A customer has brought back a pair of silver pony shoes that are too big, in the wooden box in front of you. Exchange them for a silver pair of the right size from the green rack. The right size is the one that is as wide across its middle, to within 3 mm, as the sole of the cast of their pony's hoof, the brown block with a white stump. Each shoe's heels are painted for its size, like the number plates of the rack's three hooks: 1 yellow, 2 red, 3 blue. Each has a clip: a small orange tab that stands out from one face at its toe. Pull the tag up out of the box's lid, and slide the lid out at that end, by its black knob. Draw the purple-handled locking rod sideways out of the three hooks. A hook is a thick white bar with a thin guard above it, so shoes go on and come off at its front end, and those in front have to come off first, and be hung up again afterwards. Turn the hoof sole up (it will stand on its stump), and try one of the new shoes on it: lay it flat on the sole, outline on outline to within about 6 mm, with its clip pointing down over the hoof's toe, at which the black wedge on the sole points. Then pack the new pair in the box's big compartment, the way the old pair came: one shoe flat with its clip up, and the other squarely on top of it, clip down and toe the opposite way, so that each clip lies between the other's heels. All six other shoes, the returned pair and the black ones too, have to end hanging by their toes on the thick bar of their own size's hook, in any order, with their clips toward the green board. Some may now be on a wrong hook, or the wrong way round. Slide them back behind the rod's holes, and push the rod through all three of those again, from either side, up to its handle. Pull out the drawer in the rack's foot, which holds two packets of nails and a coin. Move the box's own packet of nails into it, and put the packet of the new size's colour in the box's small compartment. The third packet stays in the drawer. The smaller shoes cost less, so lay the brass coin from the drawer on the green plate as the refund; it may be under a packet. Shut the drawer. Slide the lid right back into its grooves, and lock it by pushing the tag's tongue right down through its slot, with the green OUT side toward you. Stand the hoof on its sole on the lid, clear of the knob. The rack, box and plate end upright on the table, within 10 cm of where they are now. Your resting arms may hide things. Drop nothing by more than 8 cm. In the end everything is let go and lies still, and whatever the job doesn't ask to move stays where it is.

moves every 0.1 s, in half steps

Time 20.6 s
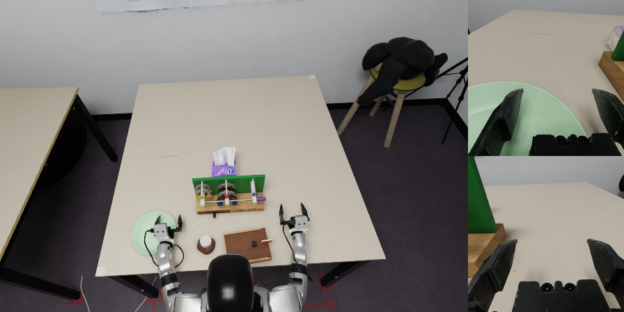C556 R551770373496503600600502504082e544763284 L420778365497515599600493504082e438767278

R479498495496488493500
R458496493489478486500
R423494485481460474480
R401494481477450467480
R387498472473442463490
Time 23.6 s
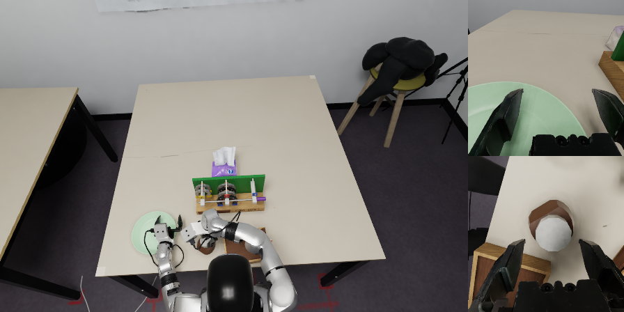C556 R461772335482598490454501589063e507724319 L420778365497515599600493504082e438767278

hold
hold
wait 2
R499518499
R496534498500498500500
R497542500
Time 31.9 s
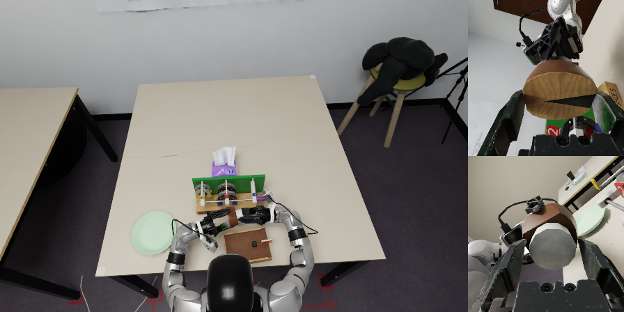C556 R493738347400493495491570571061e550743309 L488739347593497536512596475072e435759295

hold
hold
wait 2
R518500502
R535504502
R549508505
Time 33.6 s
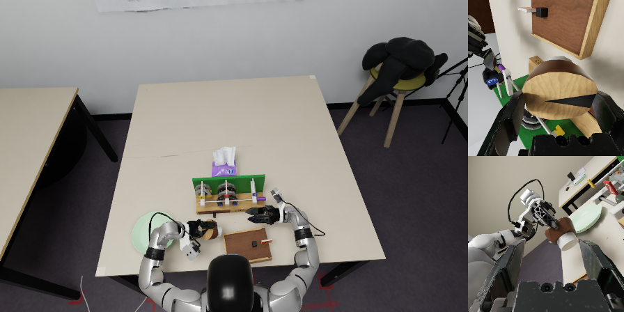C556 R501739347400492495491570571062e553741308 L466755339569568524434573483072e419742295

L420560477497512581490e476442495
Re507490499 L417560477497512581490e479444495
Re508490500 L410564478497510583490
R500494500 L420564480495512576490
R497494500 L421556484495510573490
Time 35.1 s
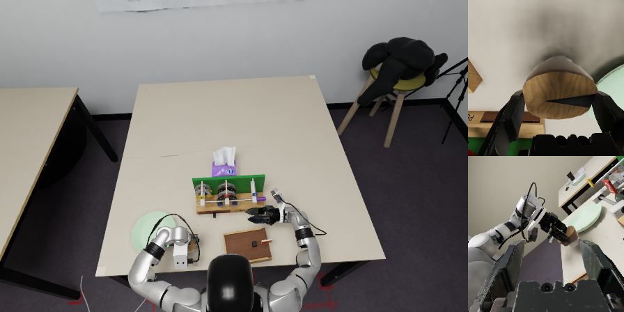C556 R501739347400492495491570571062e554740308 L443772333501599516400501496072e416731295

hold
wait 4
L497522500501498501490
L496542501
L498540504503500503490
L503526506e500496500
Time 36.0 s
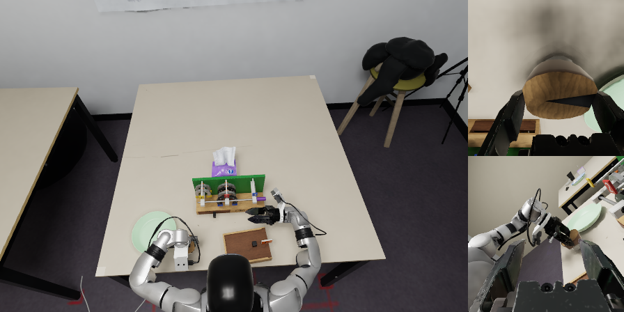C556 R501739347400492495491570571062e554740308 L441777333499599517400500494072e416733294

L501512504e497488500
L501508499
L506506497
L504502499
hold
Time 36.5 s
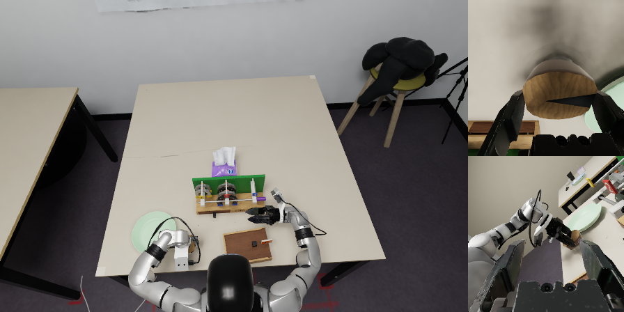C556 R501739347400492495491570571062e554740308 L441779333498598517400499494072e416732294

hold
hold
hold
hold
R499506493512494492500 L501500501501500499514
R496514484523488486500 L500500500501500499511
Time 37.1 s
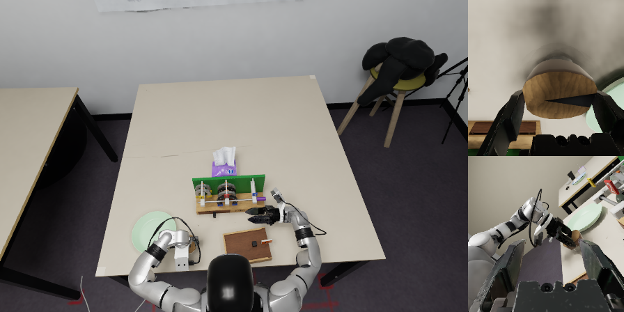C556 R501739347400494493491568573062e554739308 L442779333499598518400500495076e416731294

R494528470543480476494 L500486500500500500509
R492536463554474470494 L499472499
R497542459563468468500 L502462496e496464501
R501546458564464466500 L500462492e496458498
R505544462566460468500 L499480490
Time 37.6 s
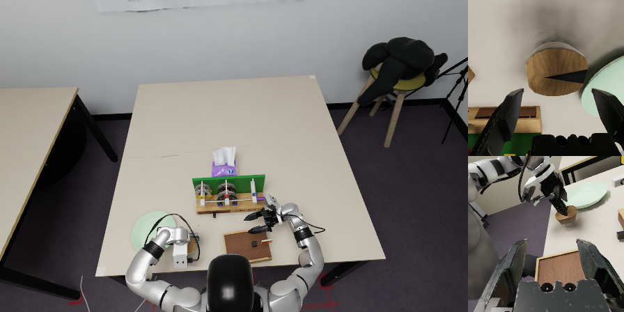C556 R500746338406521474483535592056e556737308 L441771334497598520400498495081e415726295

R508542465564458469500 L503500489494498497500
R513542471562456469500e508472506 L502504493
R519542474562454469500e508468506 L502502496
R523544475557450470500 L499504496
R525546477554446473500 L499504496e500484500
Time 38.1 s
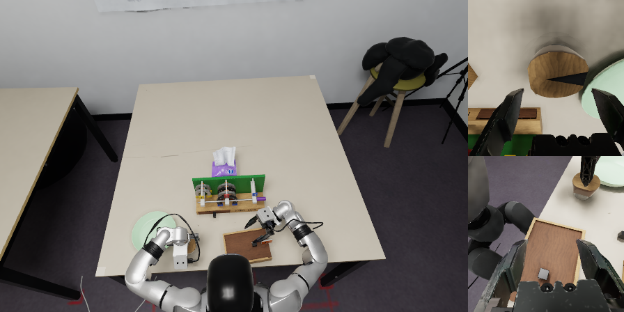C556 R504754332426555463453497588056e557731309 L442771334498598519400499495081e415725295

R530542485553444472500 Le500482500
R534544487550442471500 L497504497
R540542492545442471500 L500506497
R544540497542440471500
R547538502542440471500 L500496503
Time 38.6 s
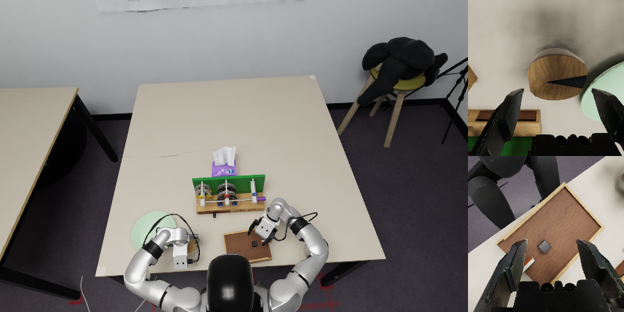C556 R511760330457582462417482553056e555722313 L442771333498598518400499494081e415724294

R549540505539438471500
R549538511537436470500
R546536514535434470500
R545536515530438471500
R542534518529442472500
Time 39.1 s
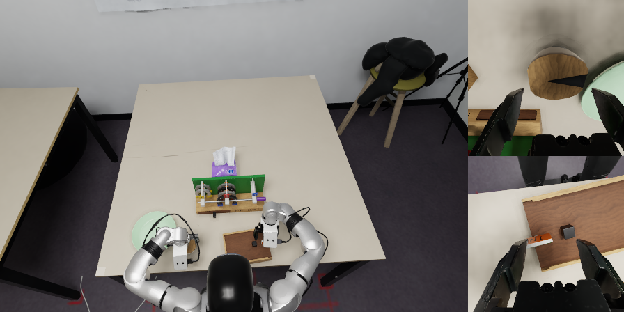C556 R520767332491596473400492503056e551719315 L442771333498598518400499494081e415723294

R534526518522456479500 Le501488501
R524518516516468485500e490486507 Le501486501
R512510510509484492500e493484504 L500504497
R510508504504494493500 L502506496
R507508502
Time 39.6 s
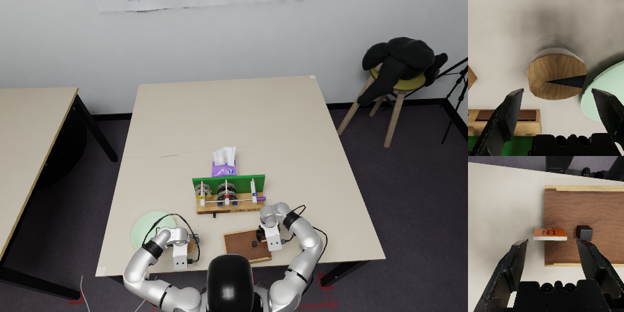C556 R523770334503598481401500483056e550717316 L441771333498598518400499494081e415722294

R506504503
R504502504
R504502504
R504502504
hold
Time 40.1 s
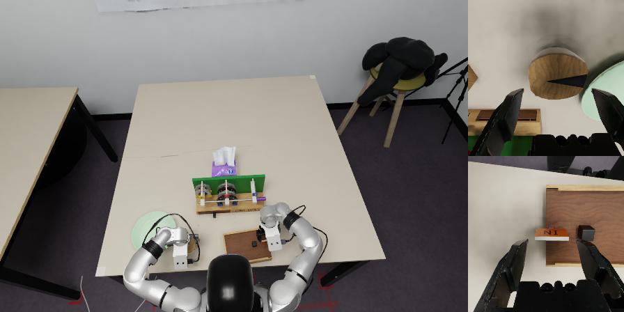C556 R524770334504598482401501484056e550718316 L442771333498598518400499494081e415721295

hold
hold
hold
R497516500503502500500
R496532501504504499500
R497536503
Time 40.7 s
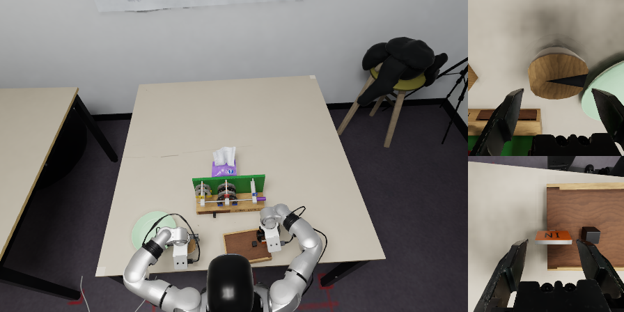C556 R524774334504598483401502486056e550719316 L442771333498598518400499494081e415721295

R496530504
R498522504e493494504
R498518504e493490504
R504512502
R503508497
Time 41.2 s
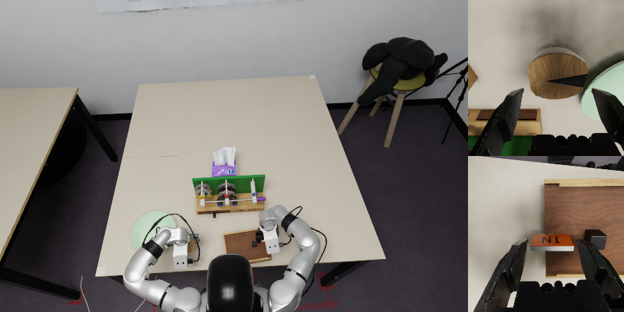C556 R523778335504599484401502486056e549720317 L442771333498598518400499494081e415721295

hold
hold
hold
hold
R500500500500500500460
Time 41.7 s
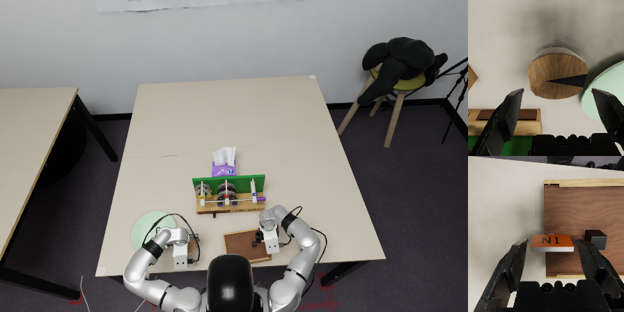C556 R523778335504599484401502486050e549720317 L442771333498598518400499494081e415721295

R500500500500500500460
R500500500500500500460
R500500500500500500460
R500500500500500500460
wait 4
R500482500
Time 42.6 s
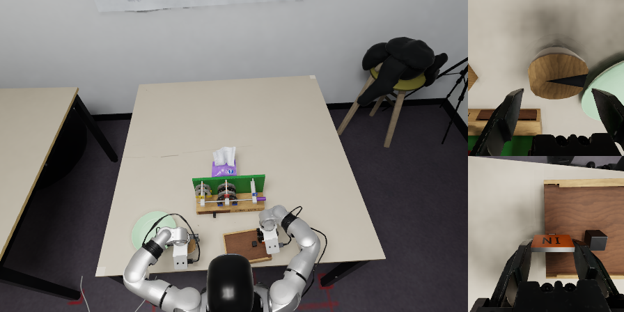C556 R523778335504599484401502486043e549719317 L442771333498598518400499494081e415721295

R500462500
R503448503506500503490
R505446509510502504490
R519464529531502506490
R529480550551504510490e546482461
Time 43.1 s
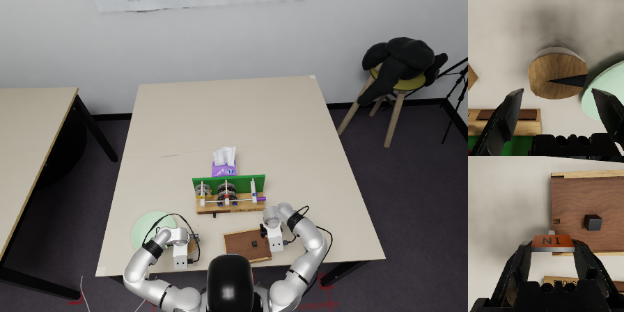C556 R527769338502600496401501488043e553714313 L442771333498598518400499494081e415721295

R546506575571504507490e555498450
R552522586578504506490
R556530593580502506490
R557524600585502505490
R552522597583500506490
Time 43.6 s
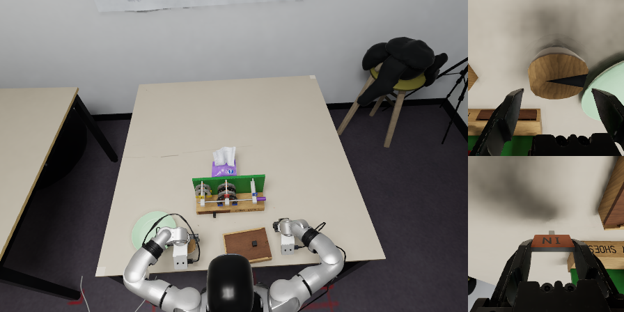C556 R540777354498588548400501495043e564718303 L442771333498598518400499494081e415721295

R547520590580500506490
R532518569562500504490
R524522549542500501490
R511522529523500501507
R510522513511500497500
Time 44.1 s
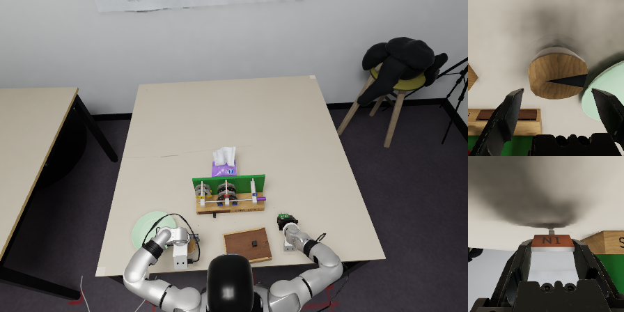C556 R545784365496567574400499495044e565726300 L442771333498598518400499494081e415721295

R507520502
R507524493
R506522489
R505520487
R505520487493500498500
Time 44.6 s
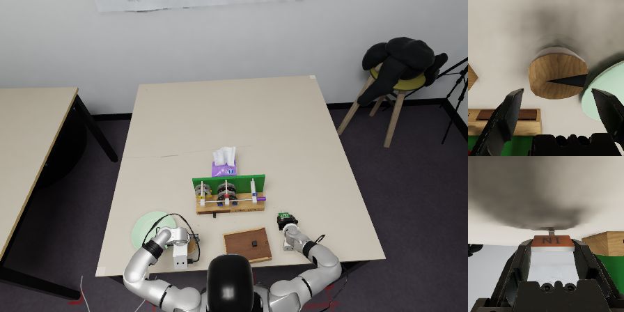C556 R545785366496563577400499495044e565728300 L442771333498598518400499494081e415721295

R505518487493500498500
R505518487493500498500
R505518487493500498500
R503516489494500497500
R503512492
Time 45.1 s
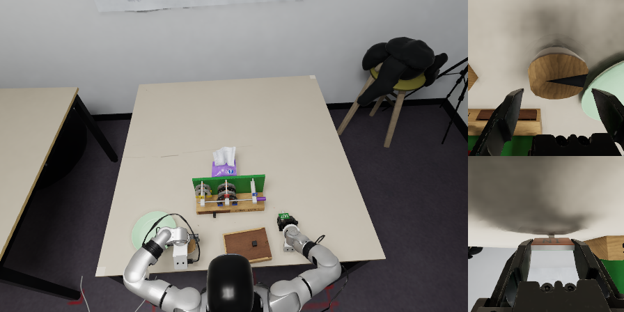C556 R546787365496565576400499495044e565728300 L442771333498598518400499494081e415721295

R503506494
hold
hold
hold
hold
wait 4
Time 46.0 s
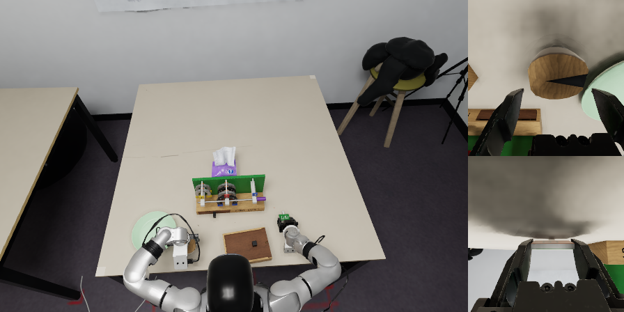C556 R546788364496566575400500495044e565728300 L442771333498598518400499494081e416721295

R500496503501500501514 L518488496497498500460
R500498503501500501512 L540476492496494498460
R497480506503500503506 L575482483489492494460
R497468506 L595494478483490494472
R494456506 L600510474477490497485
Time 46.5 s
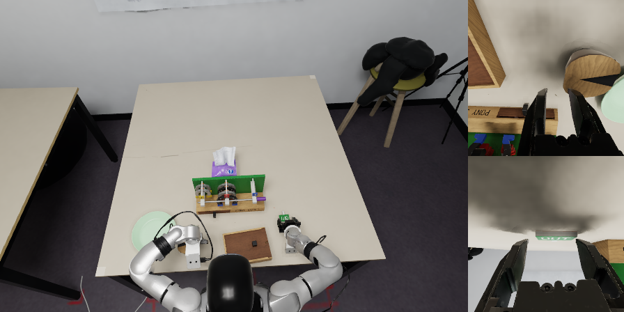C556 R547786363497567575400501495055e565727300 L456768331500599513400502491023e419722301

R493450507 L591516474476486498495e550498558
R473458492491500503471 L559526477479488501500e537492539
R454468478479498501471 L529534478482488501500
R426472454460496502484 L509530483487492501500
R417470439450494500500 L504514493494496500500
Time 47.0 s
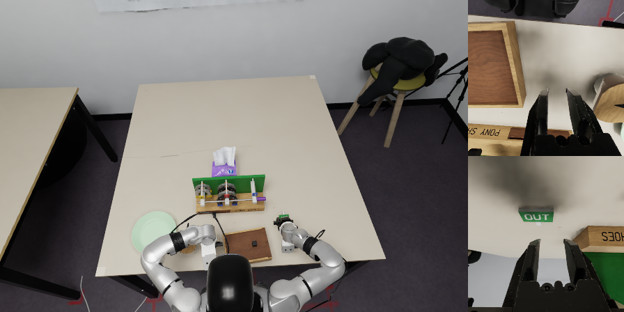C556 R540778359498577564400502494027e565721301 L466772328500600501401500485020e426722308

R408472427443494502500 L503504497e506480503
R403476421441492501500 Le506476503
R401478417439492500500 L500504494
R406480416438494499500 L499506493
R418490420441496496500
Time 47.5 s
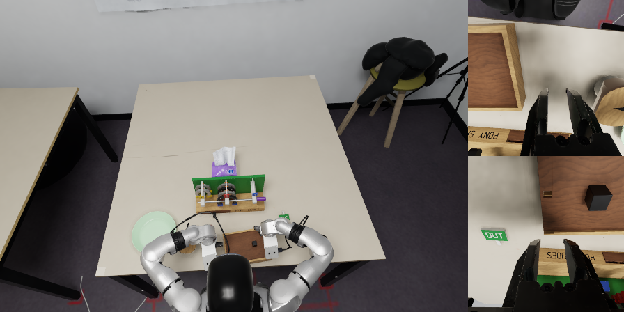C556 R519773343497597526401501487027e557718311 L466773327500600500401500484020e427720309

R431500425442498494500
R452506444456500495500 Le506476503
R468506461469500496500 Le506476503
R483500480484502501500 L497504497
R487494493494500503500 L497506497
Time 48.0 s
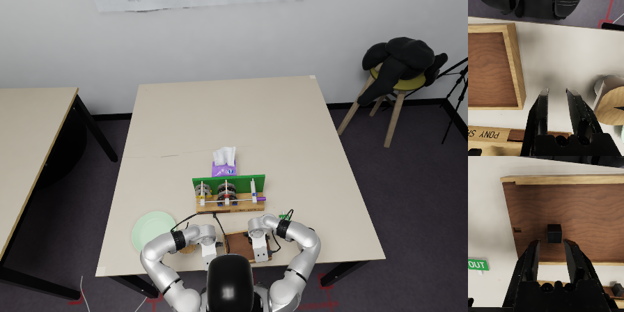C556 R512774333502600500401502485027e549719317 L466773327500600500401500484020e427717309

R490492498
R492492500
R490492501
R490492501
R493494501
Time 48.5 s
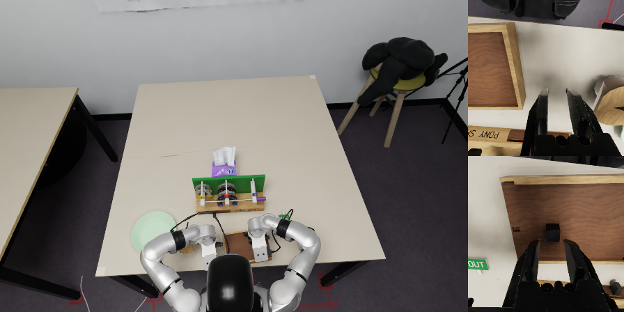C556 R511774333501600500401501485027e549719317 L466773327500600500401500484020e427717309

R494498500
R497498500
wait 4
R499520501
R500540503
R506544503
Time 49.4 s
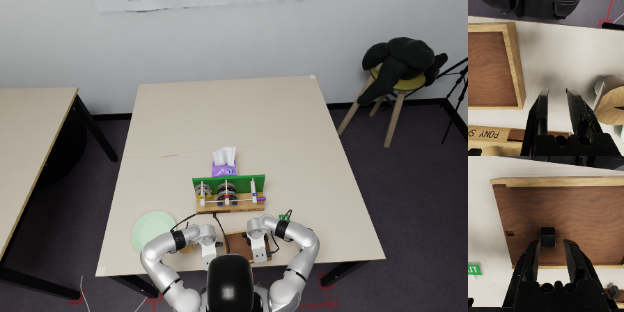C556 R510777333499600499401499485027e548720317 L466773327500600500401500484020e428717309

R511536506
R518520505 L524504502
R527512505 L548508504e540496528
R551506507 L566514506e556498538
R570506510 L566518509
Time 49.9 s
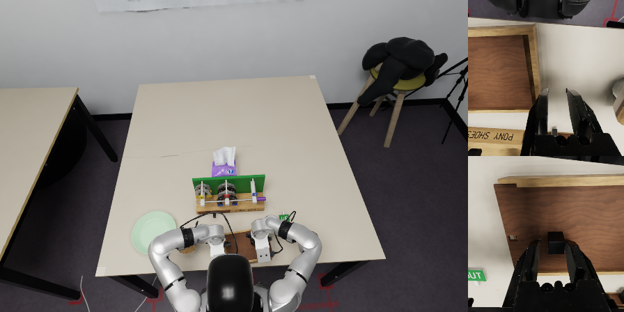C556 R516780334499600500401499486027e551721316 L475774328500600501401500486020e434717314

R582506513 L548526507
R580506512 L530528508
R580504512 L511534503
R582504510 L506538503
R568504507 L500526503
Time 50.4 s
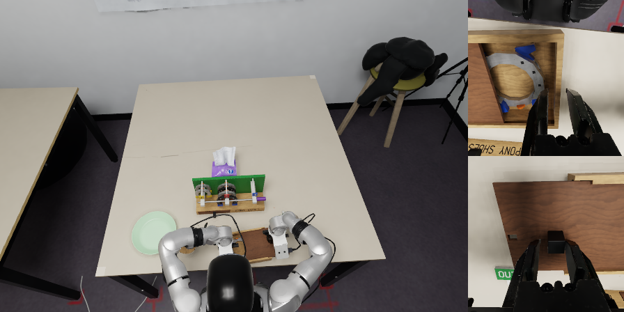C556 R531780337498600500401499486027e557719311 L481781328500600499401500483020e440721317

R555504506 L500512503
R542504504
R540506504
R528506501
R521504499
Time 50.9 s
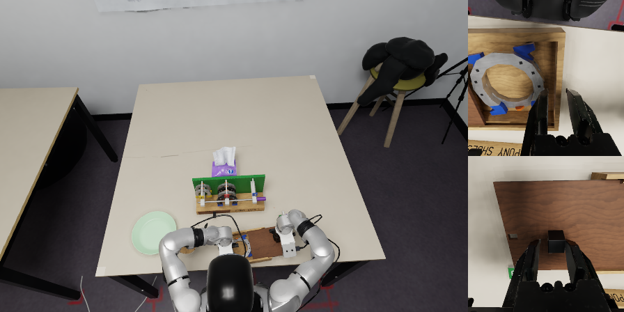C556 R537780338497600500401497484027e559719309 L481782329500600500401500483020e440721317

R518504499
R517504498
R517506498
R517506498
R514504497
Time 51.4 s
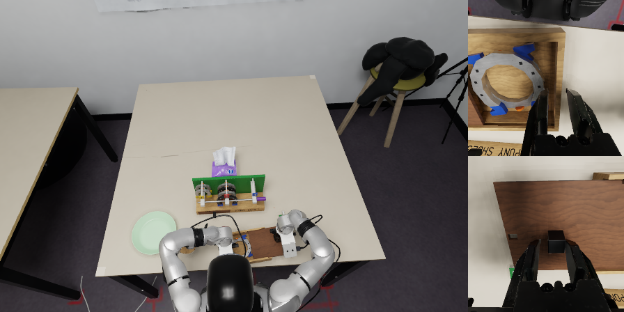C556 R537780338497600500401498485027e559719309 L481782329500600500401500484020e440721317

R513504499
R511504497
R504502499
hold
hold
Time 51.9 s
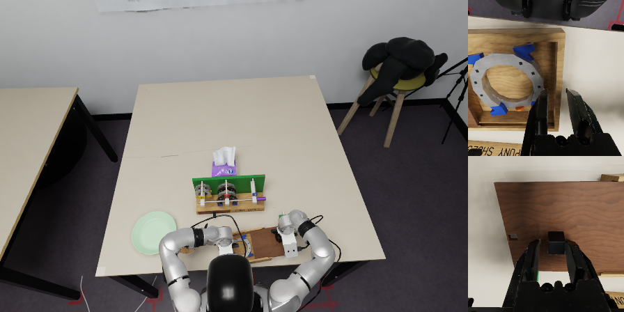C556 R539781338500600500401500485027e559719309 L481782329500600500401500484020e440721317

R497500500500500500474 L500500500500498500480
R497500500500500500474 L500500500500498500480
R497500500501500501483 L500500500500498500493
R497500500501500501483 L500498500500500500495
R497500500501500501483 L500500500500500500495
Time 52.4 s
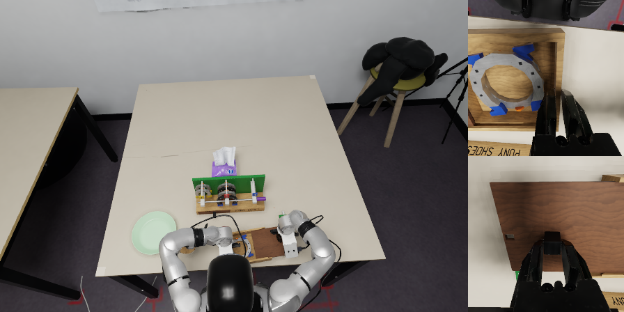C556 R539781337500600500401500485018e559719309 L480782329500600500401500484006e440721317

L500500500500500500495
R507498502
R514498503
R527498505
R537498507
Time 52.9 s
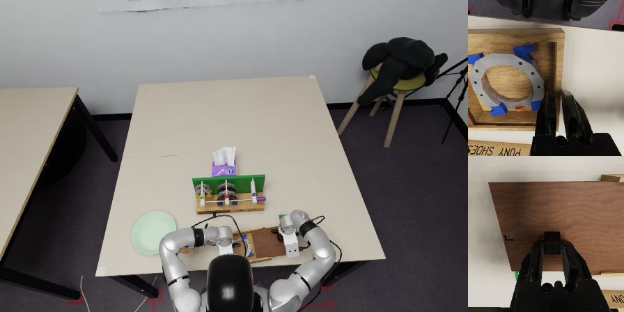C556 R540781338497600500401497485018e559719308 L481782329501600500401501483006e440721317

R548498507
R554498507499500493490 L496500501
R562496507499502490490 L492500500
R566496506500502489490 L487500498
R562496507502502490490 L486500500
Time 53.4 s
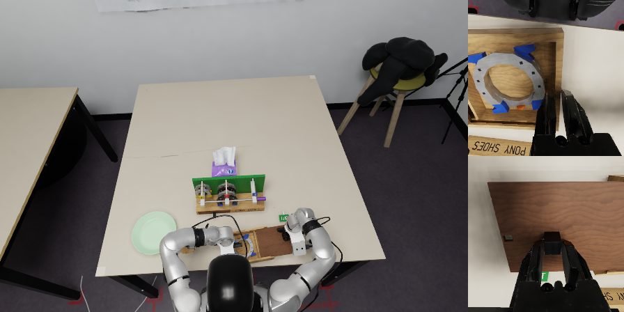C556 R545781339494600499402494483019e560720308 L483782329504600501401504483007e441722317

R569496509503502486490 L483502500498500507494
R571494507502504487490 L483502500498498507494
R545496507 L493500501
R530498505e499486501 L496500501
R517496503e499486501 L496500501
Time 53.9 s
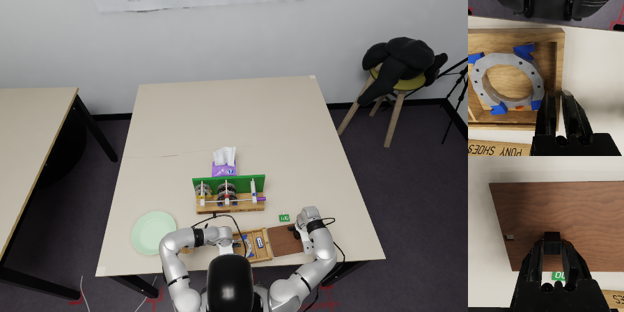C556 R557780341501600500401501484018e560719308 L481782329501600500401501484006e440721317

R506498500
hold
hold
hold
R497498503
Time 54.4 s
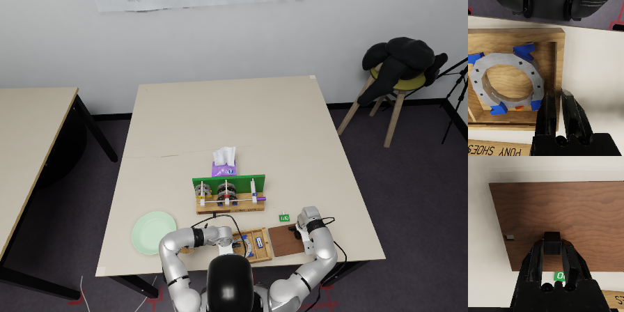C556 R557780340501600500401501484018e560718308 L481782329501600500401501484006e440721317

hold
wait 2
R507516502
R516534502
R518538502
R513532502
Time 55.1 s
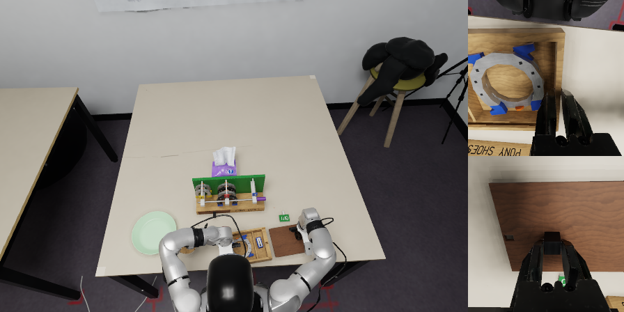C556 R559785341499600500401500485018e560720308 L481782329501600500401501484006e440721317

R507518502
R504510499
R503506497
R503506497
R502504496
R503504497
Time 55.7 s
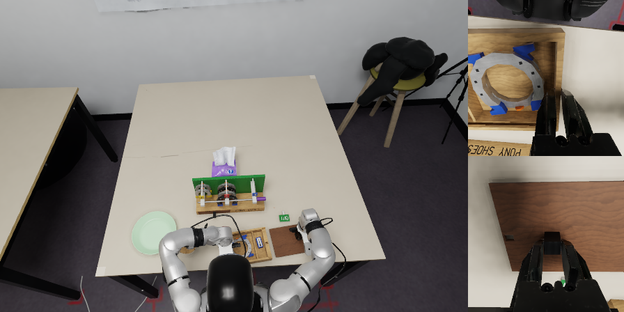C556 R559786341500600501401500485018e559721308 L481782329501600500401501484006e440721317

R503502497
R501502499
hold
hold
R500502497499502499514 L500500500500500500515
R500502497499502499511 L500500500500500500515
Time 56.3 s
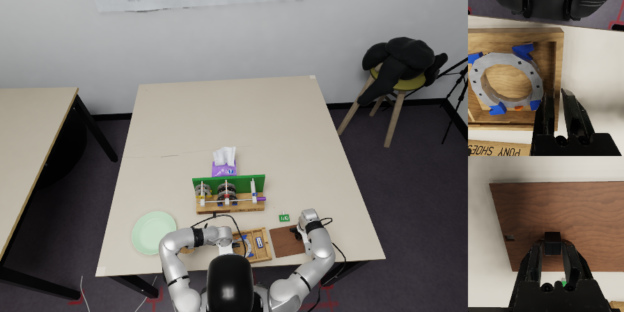C556 R560787341501600500401501485024e559721308 L480782329500600500401500483014e440721317

R499500499500502500508 L501500499500500500510
R494498503 L504500499
R496498501 L504500499
hold
R499474501 L503478497
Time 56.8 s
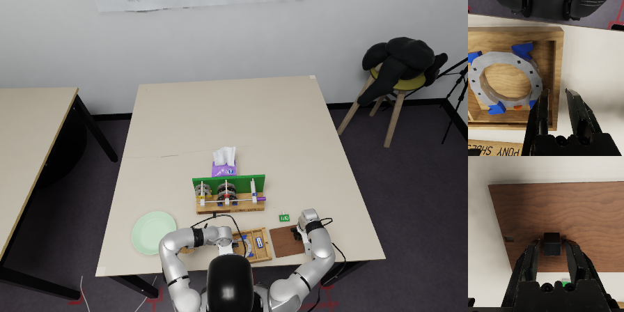C556 R559786341501600500401501485028e560720308 L480782329500600501401500483019e439721317

R500448500501500501500 L501456499
R484440510511514514500 L480452497
R471450516523526527500 L458462493499502496500
R450458529534538542500 L449484490
R437456538543544548500 L456498489497504500500
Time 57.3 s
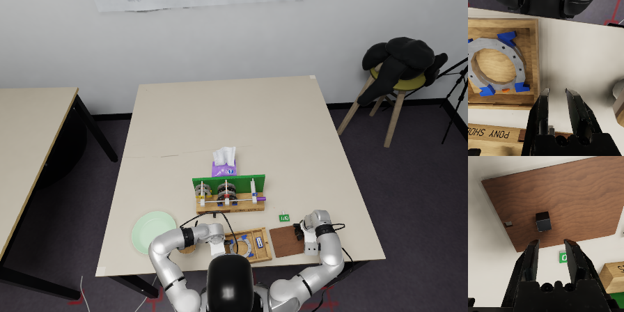C556 R556776343487598515401487502028e564716302 L473774329501600501402501482019e433717313

R423456546546550551500 L476504495
R418454550546552551500 L489504497
R414454552546554551500 L497504497
R415452550546556551500
R421450548546558551500
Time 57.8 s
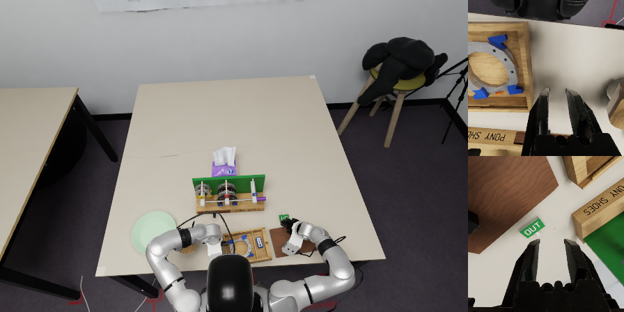C556 R540769352470579553419449530028e569715292 L471775328500600500401500483019e431716312

R428448546544558549500
R437448541543558550500 Le503490500
R443448538541558552500 Le503488500
R448448538538558552500
R458446543537558553500
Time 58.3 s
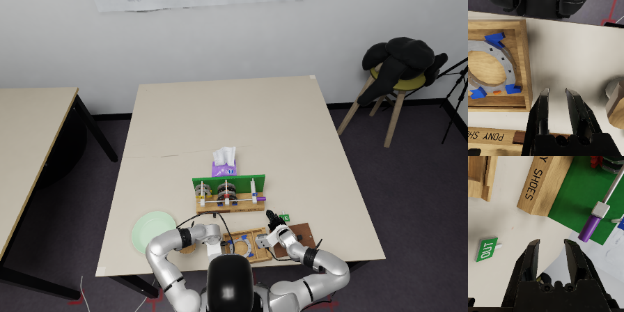C556 R524761360475548584462415537028e567724296 L470775329499600501401500483019e432715312

R471450536533556549500
R479452531533554543500
R490458521526542530500
R498468513521532522500
R507476507514518509500
